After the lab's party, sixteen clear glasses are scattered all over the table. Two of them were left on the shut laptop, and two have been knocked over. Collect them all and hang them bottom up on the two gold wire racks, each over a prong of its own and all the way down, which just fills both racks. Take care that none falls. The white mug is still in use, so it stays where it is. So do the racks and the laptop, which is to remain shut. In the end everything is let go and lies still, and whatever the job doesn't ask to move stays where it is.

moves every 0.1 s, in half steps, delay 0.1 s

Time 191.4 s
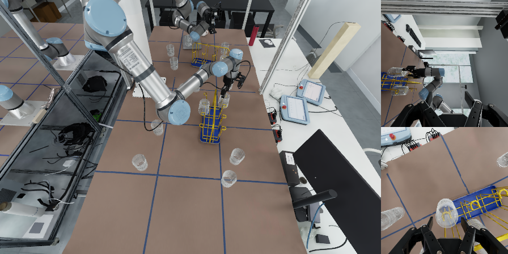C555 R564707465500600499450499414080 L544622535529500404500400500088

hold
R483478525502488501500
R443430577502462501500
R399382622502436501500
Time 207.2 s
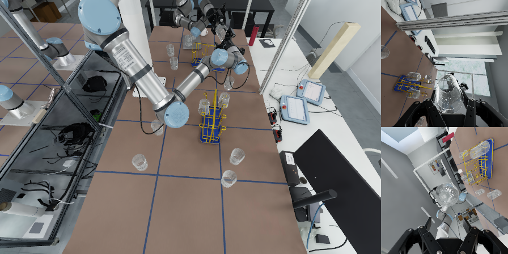C555 R546624513474495596450586491088 L554629536538522410513403481071

L569636551554468539490
L564640567556466543490
L556642581556466545490
L547642594556464548490
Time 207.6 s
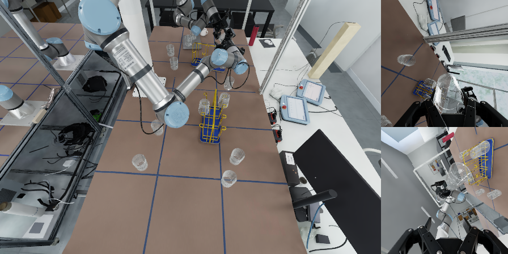C555 R546624513474495596450586491088 L563646541543547423531412464071

L534638607555462550490
L521634617554462551490
L508626624553460553490
L496616630550460553490
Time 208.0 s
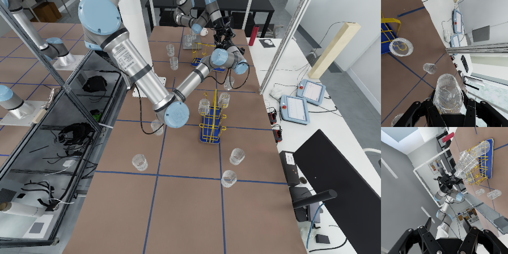C555 R546624513474495596450586491088 L568665555541574447556434451071

L483604633548460552490
L473592633545460552490
L463580630542460550490
L455566624539462548490
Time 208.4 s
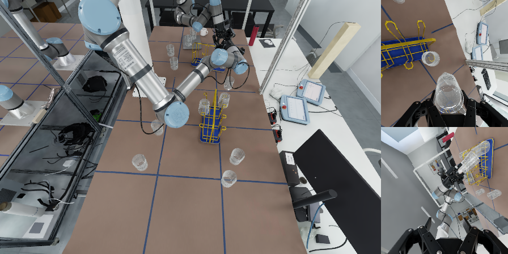C555 R546624513474495596450586491088 L568677569531589467575456450071

L451556616536464545490
L448544607531466542490
L448534594528468536490
L451526581523472533490
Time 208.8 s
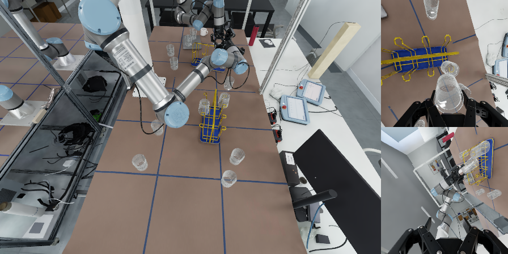C555 R546624513474495596450586491088 L562686586514598488590482459071

L456518567519476527490
L464512550516480522490
L473508535511486516490
L484504521507492510490
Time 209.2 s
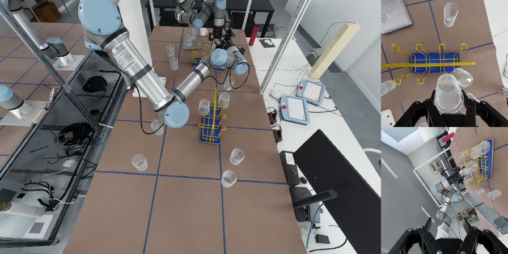C555 R546624513474495596450586491088 L557689595503600498595496469071

L490502510504496505490
L495500504
hold
hold
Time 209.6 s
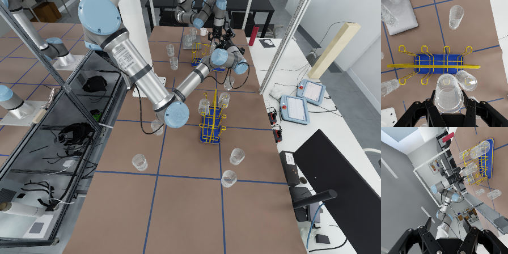C555 R546624513474495596450586491088 L555689597500600500596500471071

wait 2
L498506496
L495514496
L495526496
L497538498
L497548500
L499552502
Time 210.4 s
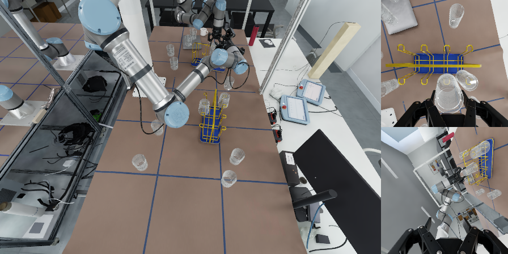C555 R546624513474495596450586491088 L555691596500600500596500471071

L499554502
L499554502
L499554502
L499546502
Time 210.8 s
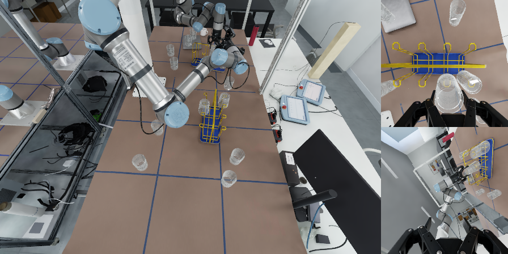C555 R546624513474495596450586491088 L554697596500600500596500471071

L498546503
L498546503
L499550504
L500552503
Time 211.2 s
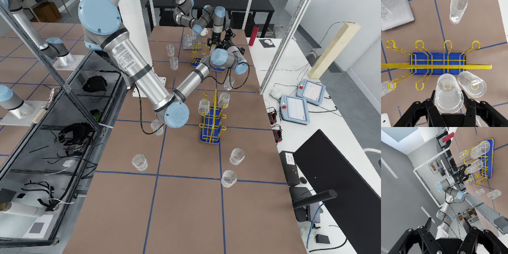C555 R546624513474495596450586491088 L554701596500600500596500471071

L500554503
L499556502
L499556502
L498546503
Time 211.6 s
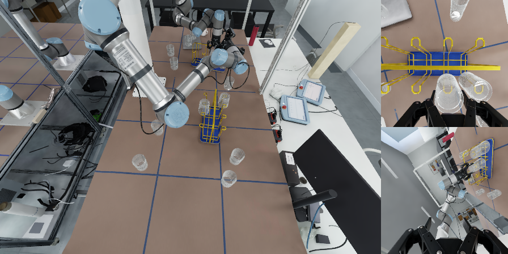C555 R546624513474495596450586491088 L555708596500600500596500471071

L498536503
L498526503
L498518503
L499514502
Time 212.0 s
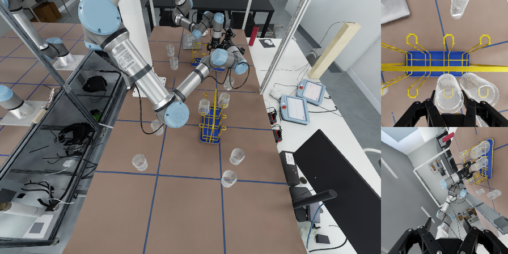C555 R546624513474495596450586491088 L554712596500600500596500471071

L499510502500500500514
L499510502500500500509
L498496503500500500509
L498484503500498500509
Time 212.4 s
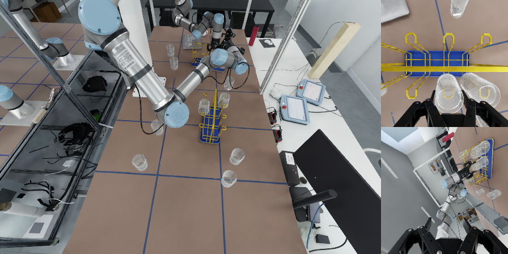C555 R546624513474495596450586491088 L554713596500600500596500471071

L498470503502498501509
L499460504
L500454503
L501450498
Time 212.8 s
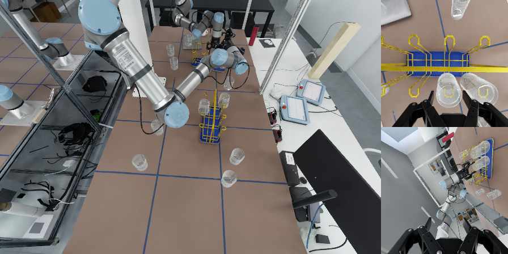C555 R546624513474495596450586491088 L554710597500600500596500471079

L501462498
L500462500
L500462500
L500458500
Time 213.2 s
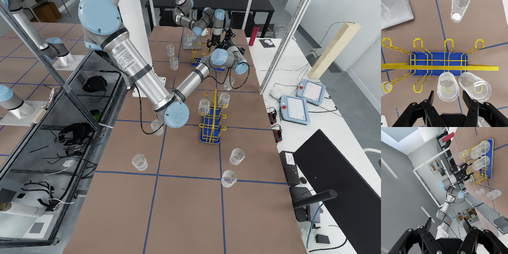C555 R546624513474495596450586491088 L554705597499600500596501472079

L500454500
L500452500
L502450501
L502462501
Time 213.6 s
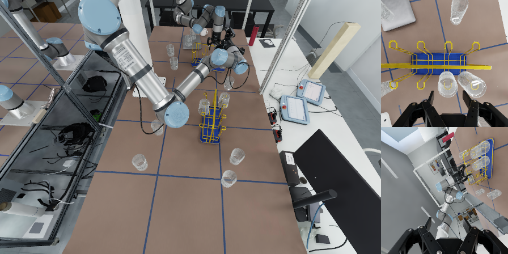C555 R546624513474495596450586491088 L554700597499600500596501472079

L503474500
L501484498
L501492498
L500496500
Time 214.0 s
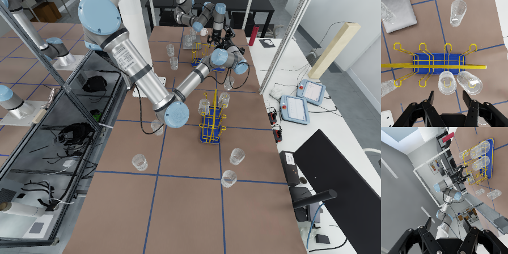C555 R546624513474495596450586491088 L554696597499600500596501472079

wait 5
L506506492500502500500
L522518471498506499500
L545538441500510497500
L569560404500516497500
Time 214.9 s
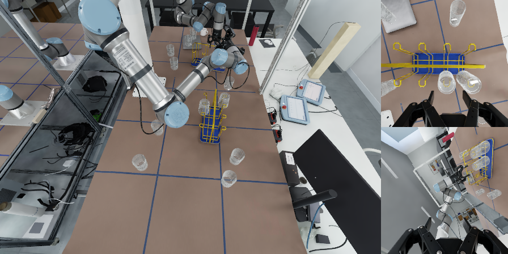C555 R546624513474495596450586491088 L555696596500600500596500471079

L588580366498520496500
L599596334498524496500
L602606308498528496500
L595608293498530496500
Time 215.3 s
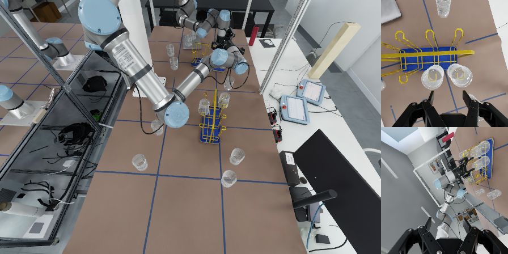C555 R546624513474495596450586491088 L565704582501600499593499464079

L583604289498530493500
L569596296498528493500
L552584313496526495500
L536568341498522496500
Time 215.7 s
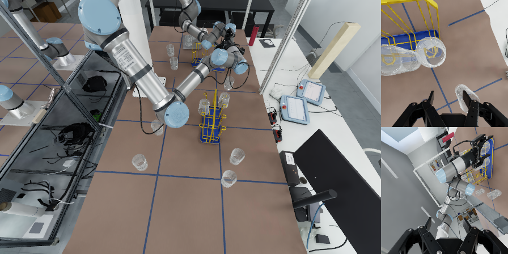C555 R546624513474495596450586491088 L575715560503600498589496454079

L521550380497516498500
L510532422498510499500
L504520452500506500500
L499512474
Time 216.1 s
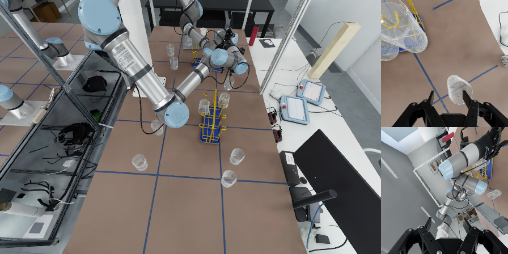C555 R546624513474495596450586491088 L580723542505600497584494447079

L498508486
L498504493
L498504496
L498502496
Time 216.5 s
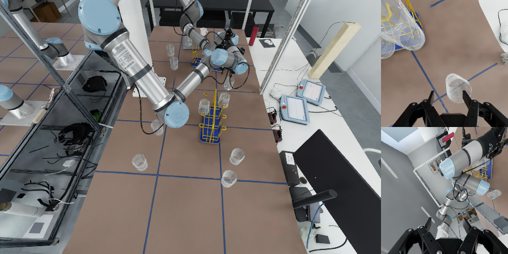C555 R546624513474495596450586491088 L580724540505600497584495446079

hold
hold
hold
hold
